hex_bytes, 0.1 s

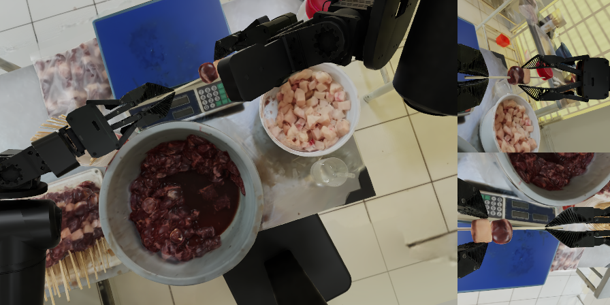R -19 449 186, -56 81 16, -38 -43 82, 31. L -119 448 139, 77 35 54, 38 42 -82, 3. Camera 735, -2 100 7, 100 2 0

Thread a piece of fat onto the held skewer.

80A803803800800800B6C800800800800800800FFF
